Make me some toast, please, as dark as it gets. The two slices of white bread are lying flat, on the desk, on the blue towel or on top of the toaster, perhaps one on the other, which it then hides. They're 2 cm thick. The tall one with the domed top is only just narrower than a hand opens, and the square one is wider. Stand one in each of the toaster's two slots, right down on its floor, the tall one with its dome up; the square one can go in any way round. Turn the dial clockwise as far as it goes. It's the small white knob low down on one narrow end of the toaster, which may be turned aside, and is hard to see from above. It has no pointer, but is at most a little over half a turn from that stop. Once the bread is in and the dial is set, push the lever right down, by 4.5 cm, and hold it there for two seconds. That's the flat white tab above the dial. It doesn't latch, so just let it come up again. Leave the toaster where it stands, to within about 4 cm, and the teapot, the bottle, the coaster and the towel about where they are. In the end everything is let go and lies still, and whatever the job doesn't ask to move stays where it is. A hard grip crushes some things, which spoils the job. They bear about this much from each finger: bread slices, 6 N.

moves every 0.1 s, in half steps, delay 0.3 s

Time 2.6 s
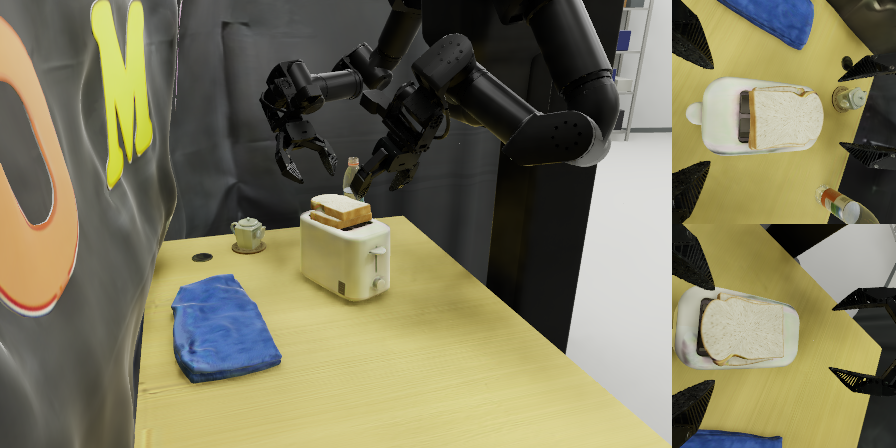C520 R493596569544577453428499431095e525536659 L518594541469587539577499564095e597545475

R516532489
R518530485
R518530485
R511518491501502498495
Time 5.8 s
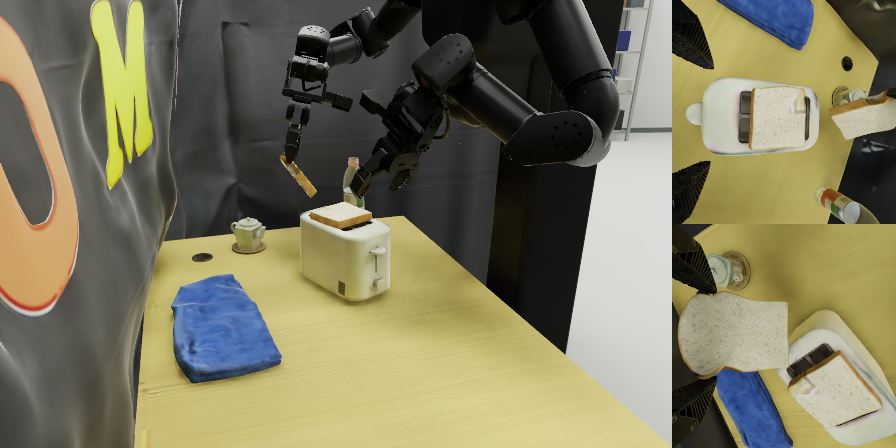C520 R468590590477591467509468406089e525512681 L518594541469587539577499564095e597545475

R482494540506462551500
R486498542508462551500
R496508537509472537500
R502516530508480522500
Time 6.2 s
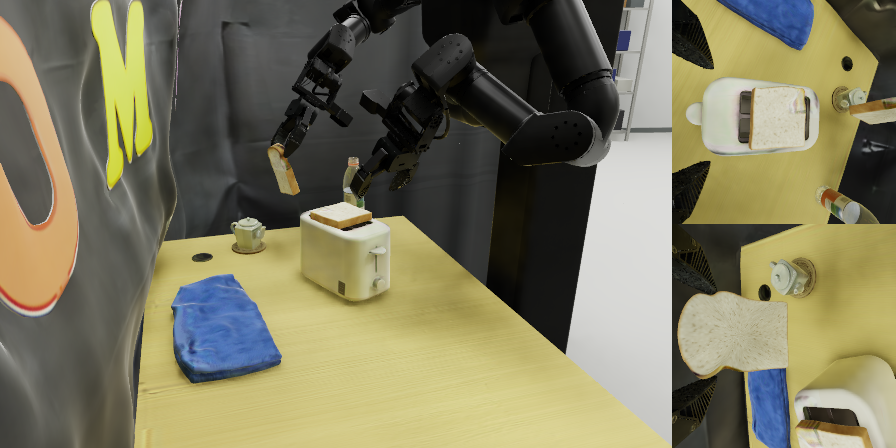C520 R459586596450577459545483413089e528497688 L518594541469587539577499564095e597545475

R499508516502490511500
R501508511
R503504503
hold
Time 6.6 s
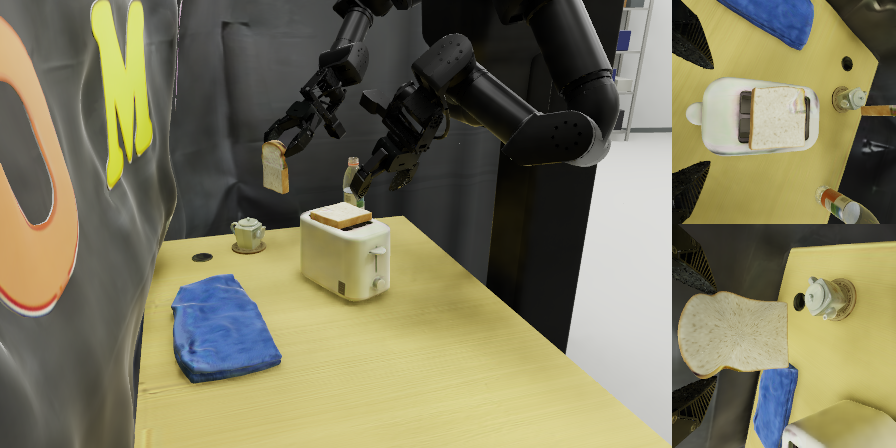C520 R456585600441564451563499423089e527486690 L518594541469587539577499564095e597545475

hold
L485504520498500499495
L470508538498500499495
L455512571499502497487
L445520589496502494489
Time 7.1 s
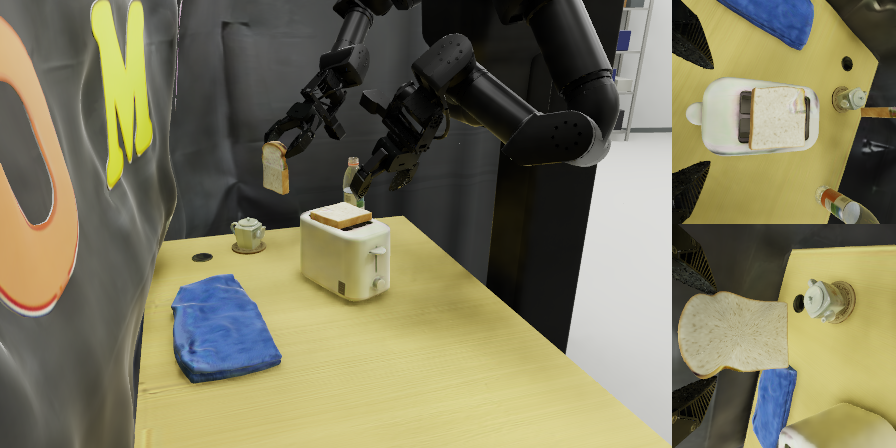C520 R457585601441564451564500423089e527486690 L517594541468587538577500564095e596546477

L437524605496502494483e422538636
L432522608497502495488
L432520595496502494483
L430516588495500496488
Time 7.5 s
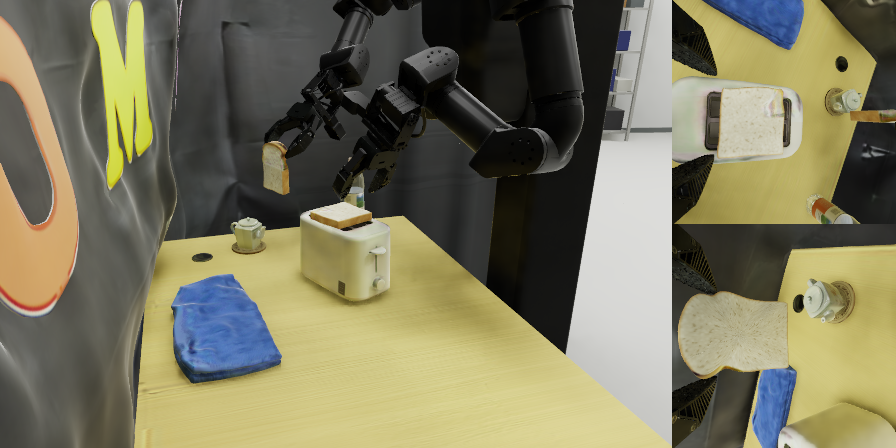C520 R457585601441564451564500423089e527486690 L507597552469588536577501564083e586553494

L444520572496500499488e440490564
L458526555499500497492e451490521
L477534524498500499495
L486534504
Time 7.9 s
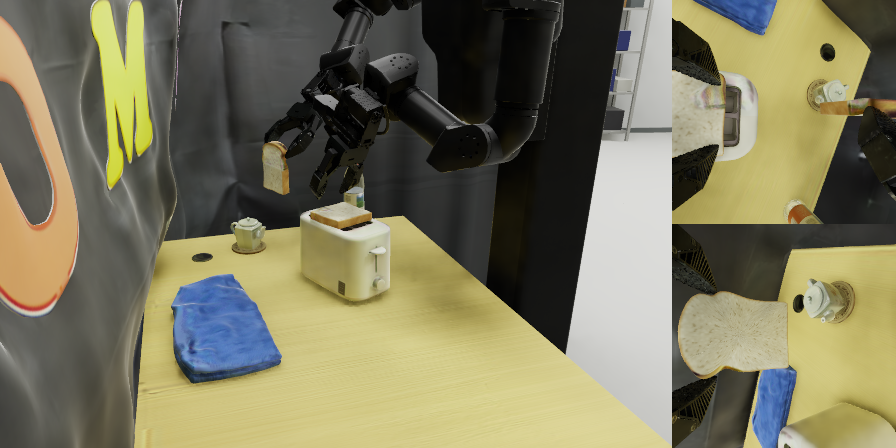C520 R457585601441564451564500423089e527486690 L494601571473590534577500564066e572554513

L504528493
L514518484
L526510473
L530502468
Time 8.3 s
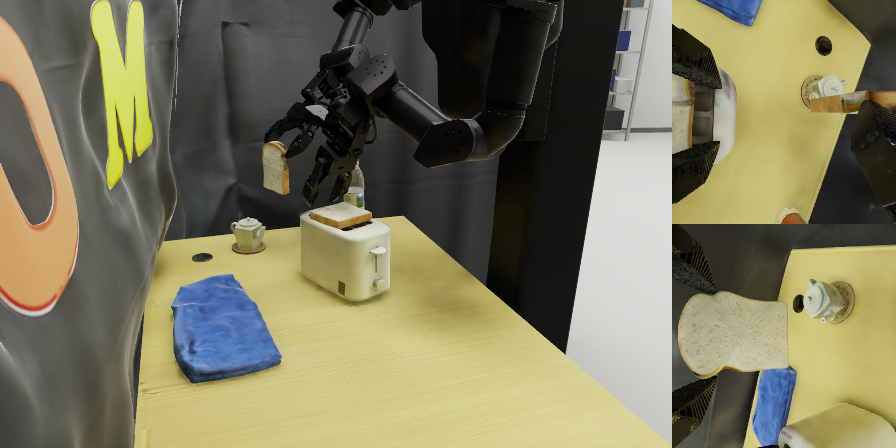C520 R457585601441564451564500423089e527486690 L490608576473590533577500563060e567553515

L537500460
L543500453
L546502450
L546502452
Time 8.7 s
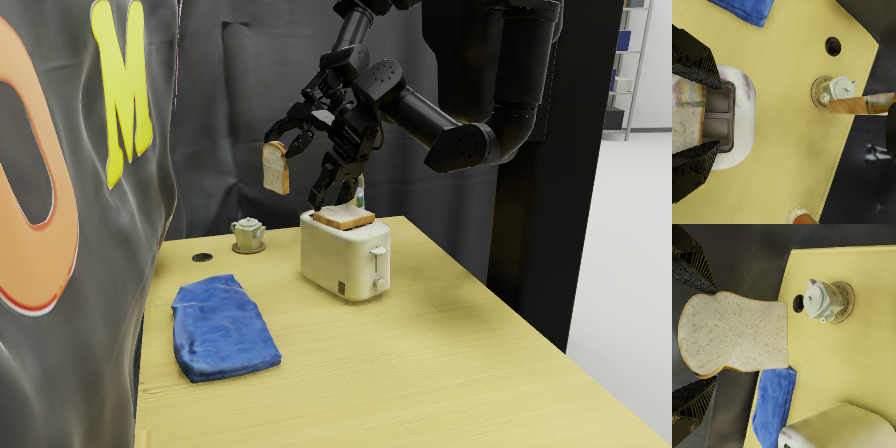C520 R457585601441564451564500423089e527486690 L493610571473590533577500563060e571554511

L542500457e555500474
L536500463e554498484
L534502474
L528502474
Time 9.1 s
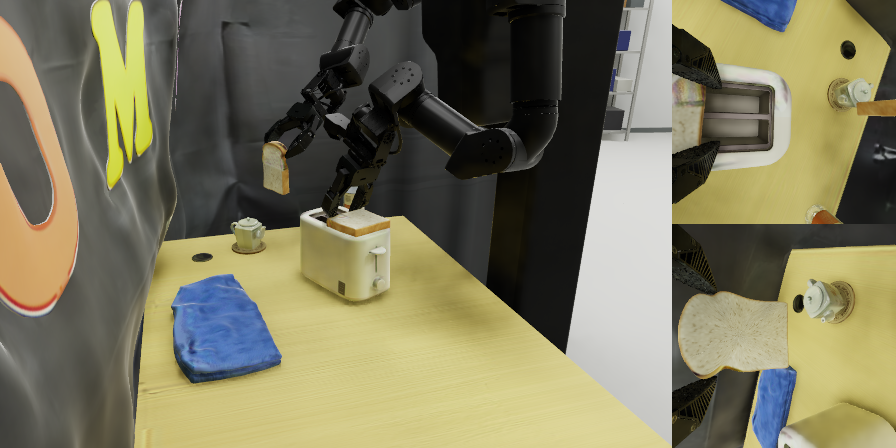C520 R457585601441564451564500423089e527486690 L502610560473591532577501564060e580554501

L515500486
L508500496
L503498503
hold
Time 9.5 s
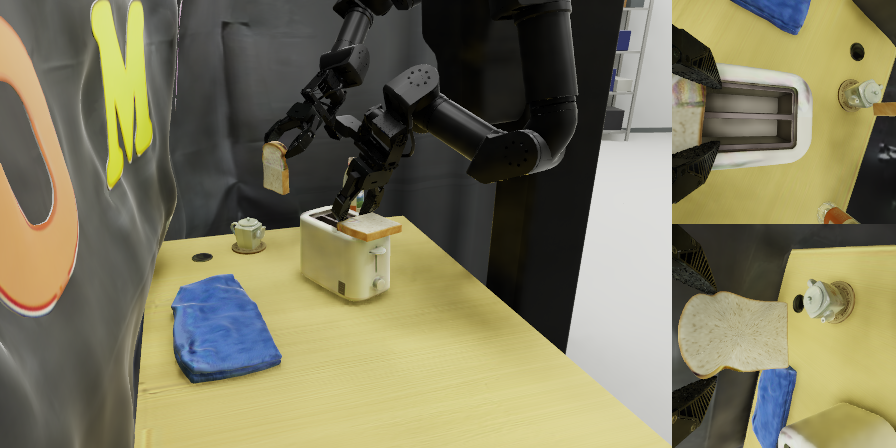C520 R457585601441564451564500423089e527486690 L507610555473591533577500564060e588554498

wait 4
L500476506
L499450510
L511448506523486501500
L537466504546470496500
L563484481554456491492e691462584
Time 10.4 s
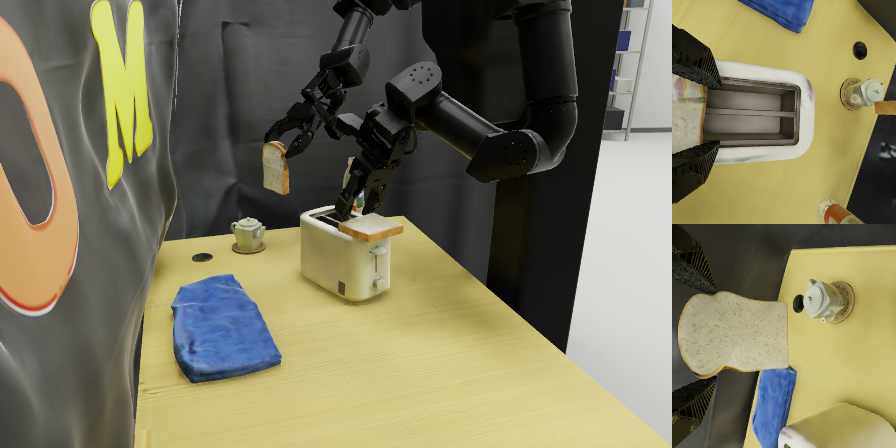C520 R457585601441564451564500423089e527486690 L509607554474591532577499564060e590553498

L568486479556456491492e681440591
L575492472556454489490
L573494466553454488494
L572496467553456488492e596416571
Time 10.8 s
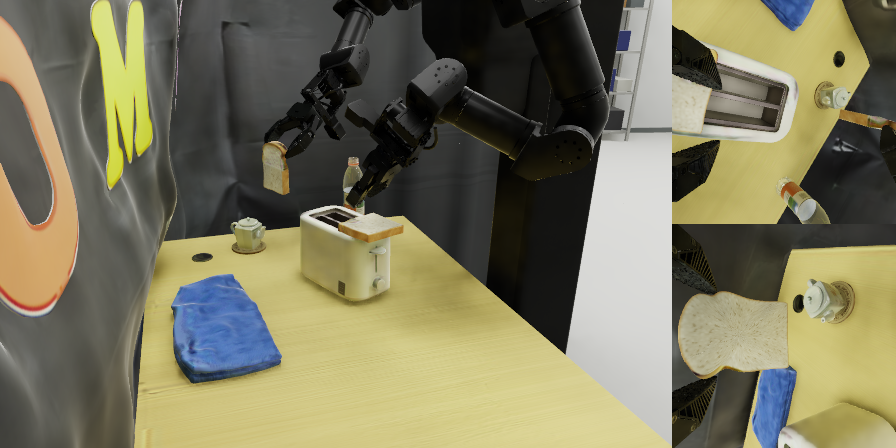C520 R457585601441564451564500423089e527486690 L515598556466577554564477573057e611549509

L571496471552456490494e581420529
L569504464550458489492
L568508466551460488494
L558512465551460488492e538454494
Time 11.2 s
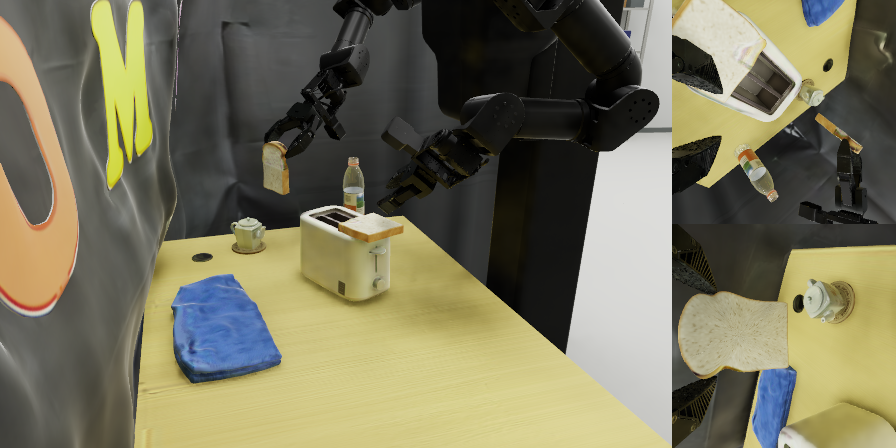C520 R457585601441564451564500423089e527486690 L527593554451552570541443571048e634534524

L554516465553460488495
L544526464552460490495
L531532464554460491500e501502492
L506554456554462491500e476536483
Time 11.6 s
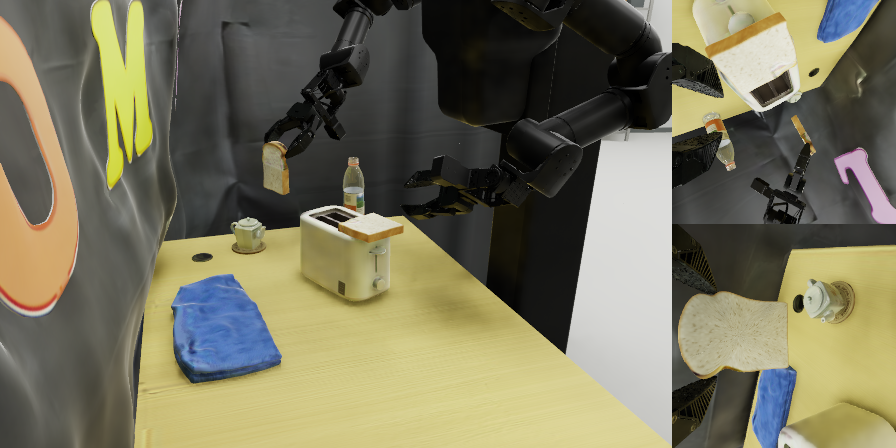C520 R457585601441564451564500423089e527486690 L538592548433527569519416551040e644524525

L484572446554462491500
L472562452540470494500
L474548464528478497500
L483524482513488498500e484520478
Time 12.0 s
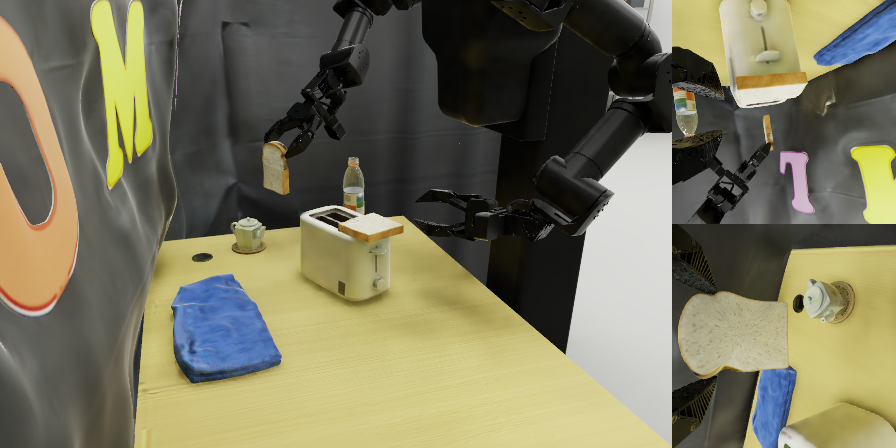C520 R457585601441564451564500423089e527486690 L542599540416506554504401517037e643526524

L494510494e500504481
hold
hold
hold
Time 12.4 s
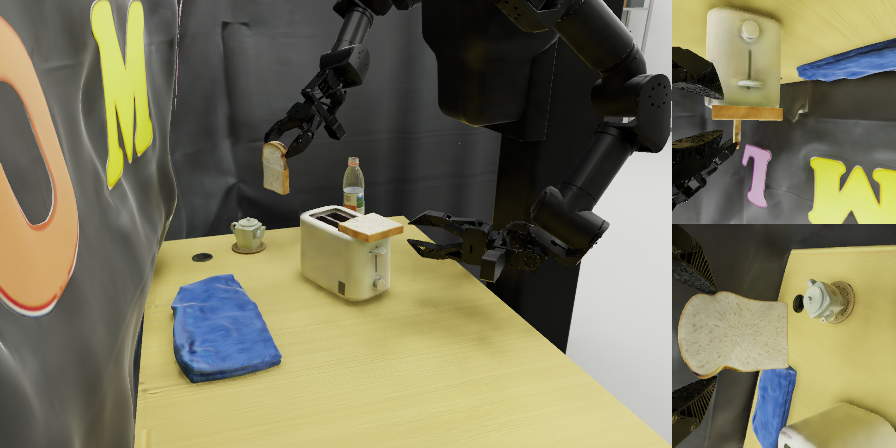C520 R457585601441564451564500423089e527486690 L538606534410500543500400500036e636534522

hold
L480504508
L463506517
L456500519501502503500e487516481
L463498517e491512470
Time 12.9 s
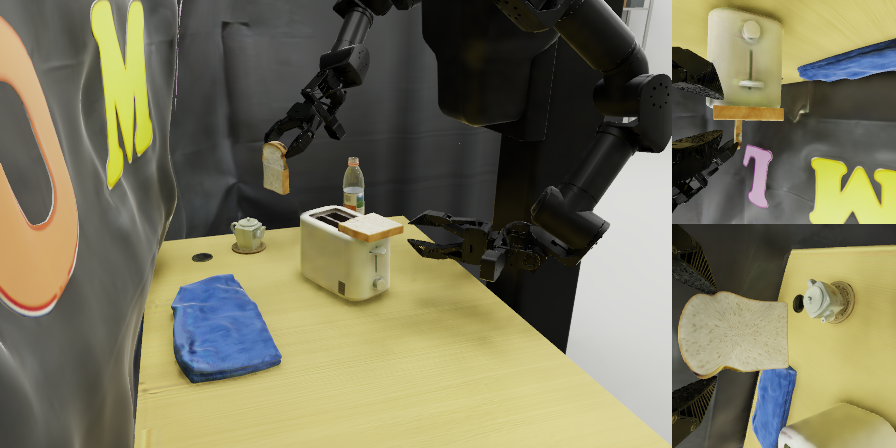C520 R457585601441564451564500423089e527486690 L537606535410500543500400500036e636534521

L473500516
L473500518
L480498508500500500488
L491494503500500500488e505498466
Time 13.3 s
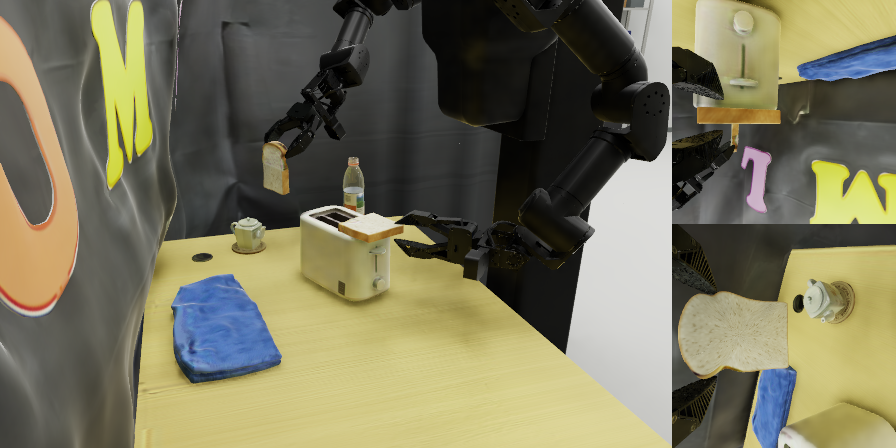C520 R457585601441564451564500423089e527486690 L530607538410500543500400500036e634536518

L498494499500500500483e508496465
L506500508500504500489
L501498504500500500493
L499500502
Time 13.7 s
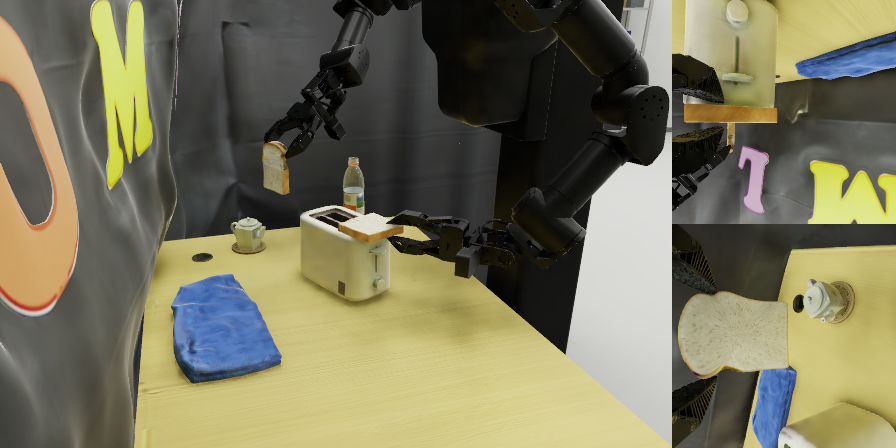C520 R457585601441564451564500423089e527486690 L527606538409500542500400500028e633537516

hold
hold
hold
hold
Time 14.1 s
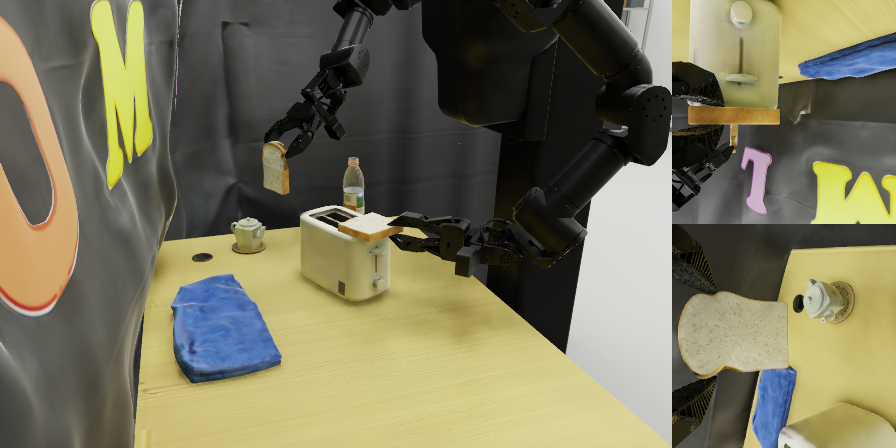C520 R457585601441564451564500423089e527486690 L527606539410500543500400500019e635536514

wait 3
L496472499
L492444499
L458438499480516504500e515486444
L425450498456532506500e490506406
L397444499446542511500
L387444502446542511500
L384446499446542511500
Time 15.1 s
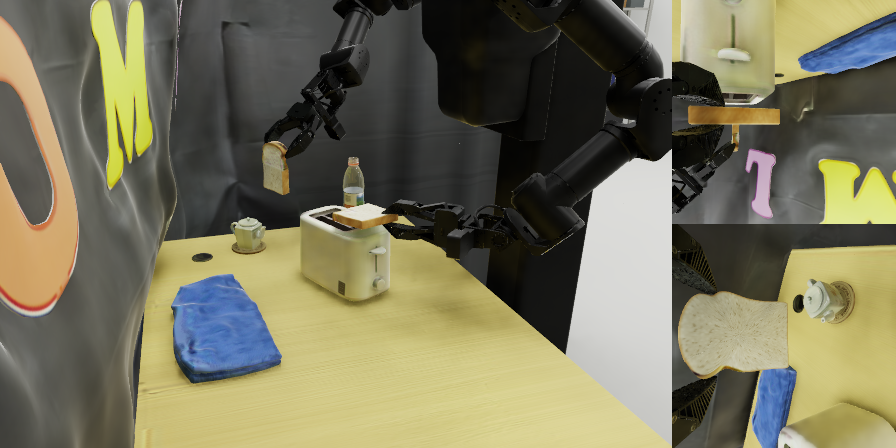C520 R457585601441564451564500423089e527486690 L522599539413506549499401510019e636534509

L385446497446542511500
L399448500445542513500
L412452504445542513500
L435460510444542511500
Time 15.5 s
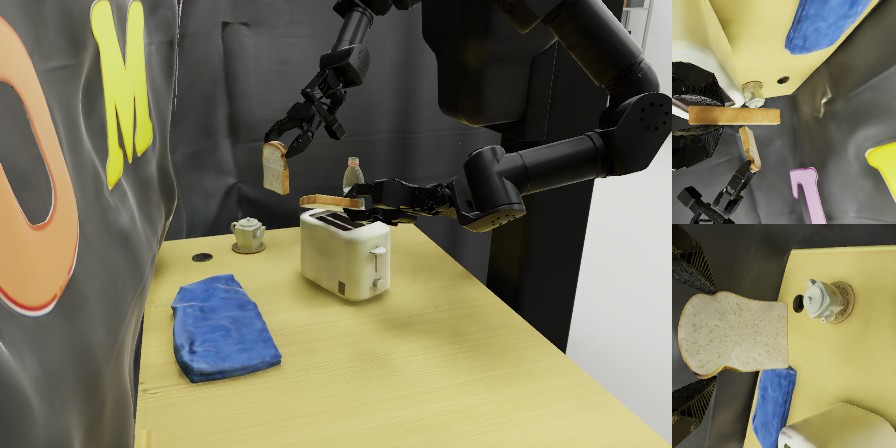C520 R457585601441564451564500423089e527486690 L504592540428523565509410542019e626540492

L449464512444542511500
L475472519446542511500
L494478523446542511500
L525488532444542509500
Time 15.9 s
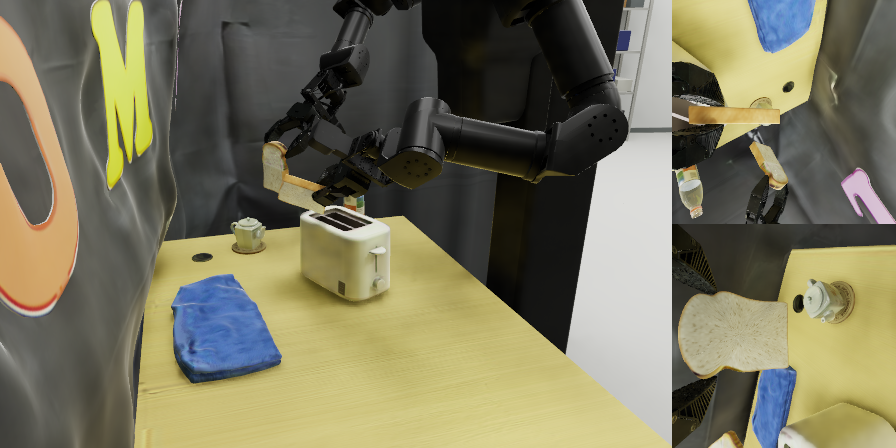C520 R457585601441564451564500423089e527486690 L488586541449551569532437570019e597545476

L544494538444542509500
L558496547448544510500e398474495
L562498546448544510500e381448479
L550508521454532506500
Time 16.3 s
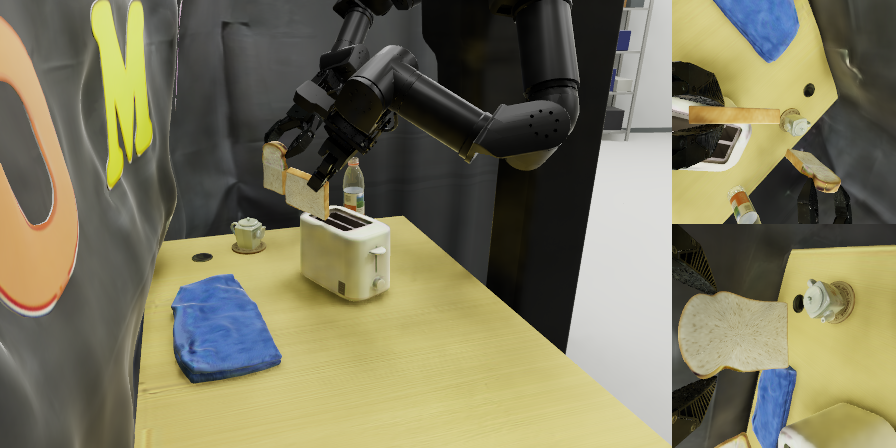C520 R457585601441564451564500423089e527486690 L490585545465575556556469577019e574543472

L539508515463526504500e408454496
L520506509480516502500e444468496
L503504499491506501500
L497502495
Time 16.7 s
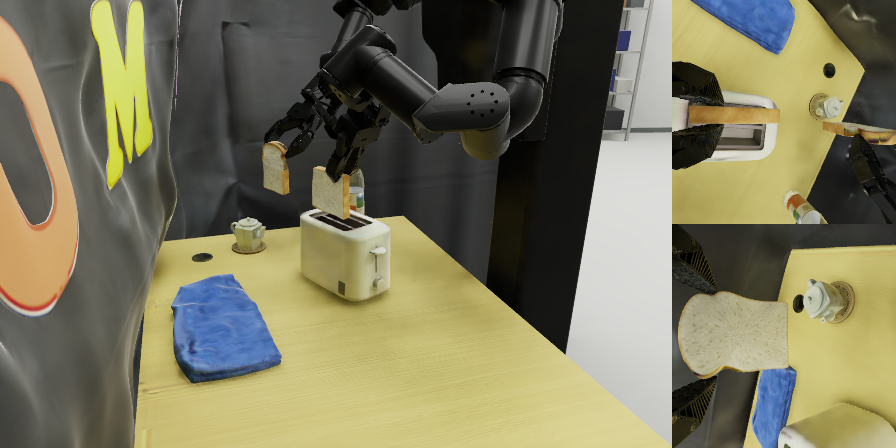C520 R457585601441564451564500423089e527486690 L501585553473588538575495566019e557538472

hold
hold
hold
L501512498
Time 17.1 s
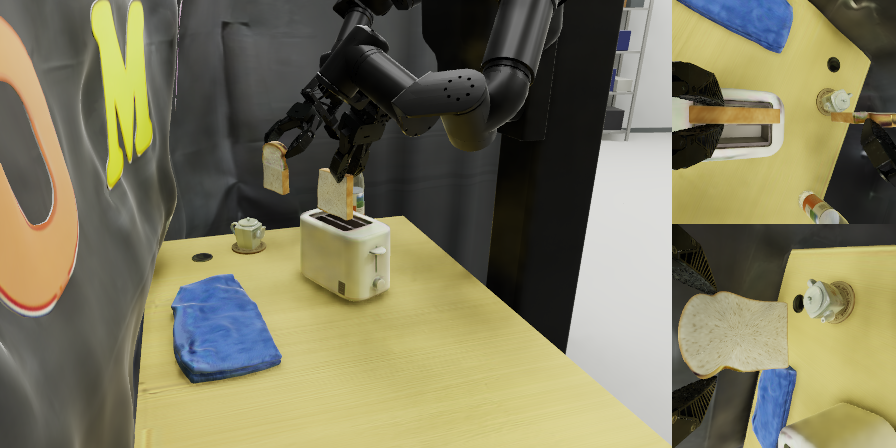C520 R457585601441564451564500423089e527486690 L503585553473591533578500563019e551534471

L501526496
L505536497
L506538502e508488475
L507546504e503476467
L502556494
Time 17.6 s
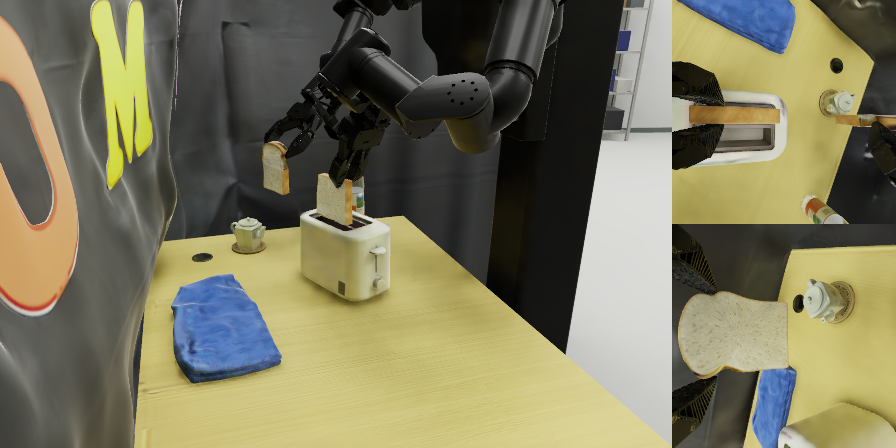C520 R457585601441564451564500423089e527486690 L502589552473591533578500563019e552535471

L505558497
L507558498
L509550499e500490487
L509540499e496488488
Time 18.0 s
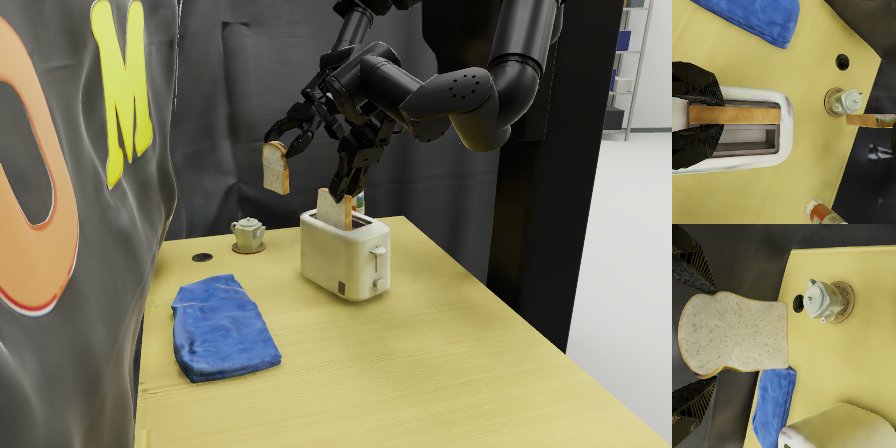C520 R457585601441564451564500423089e527486690 L502598553473590533578500563019e554533468

L501520496
L501508496
hold
hold
